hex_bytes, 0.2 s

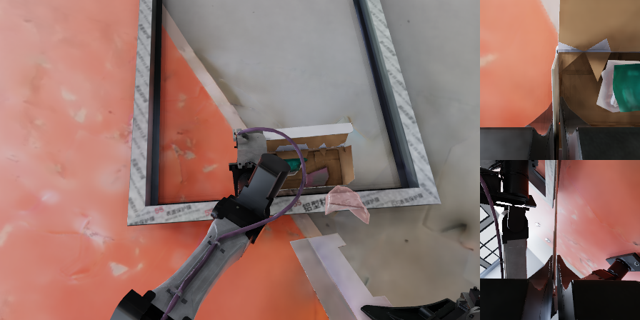R 197 551 -18, -48 66 59, 11 71 -70, 2. L 24 755 265, -2 65 76, 100 -5 8, 2. Camera 810, 0 93 38, 100 0 0

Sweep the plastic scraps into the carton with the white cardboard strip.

800800800800800800FFF85C7F68427AC8207ACFE7
